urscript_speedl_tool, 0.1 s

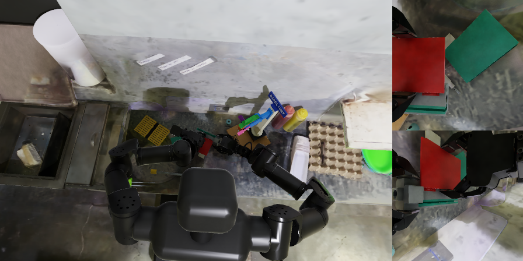R 129 1193 377, -64 60 48, 44 -24 87, 48. L 40 1208 362, 23 97 13, 43 -22 87, 84. Camera 1284, 1 94 34, 100 -1 0

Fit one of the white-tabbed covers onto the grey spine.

speedl(in_tool([0.015, -0.002, 0.002, 0.00, 0.03, 0.00]), a=5) # right
rq_move(247) # right
speedl(in_tool([0.000, 0.000, 0.000, 0.00, 0.00, 0.00]), a=5) # left
rq_move(25) # left
